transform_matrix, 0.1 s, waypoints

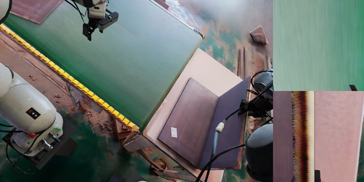R 608 -507 244, -2 -15 -99, 0 -99 15, 21. L 470 401 213, 0 0 -100, -100 3 0, 89. Camera -4 1 800, 51 5 -86, 53 -80 27
right matrix: 1.000 0.004 -0.016 0.608 0.001 -0.989 -0.149 -0.507 -0.016 0.149 -0.989 0.244; gripper: 0.021
left matrix: -0.031 -1.000 0.003 0.470 -1.000 0.031 0.002 0.401 -0.002 -0.003 -1.000 0.213; gripper: 0.089

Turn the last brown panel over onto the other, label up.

right matrix: 1.000 -0.011 -0.004 0.607 -0.011 -0.932 -0.361 -0.441 0.000 0.361 -0.932 0.214; gripper: 0.000
left matrix: -0.025 -1.000 -0.003 0.469 -1.000 0.025 0.005 0.401 -0.005 0.003 -1.000 0.214
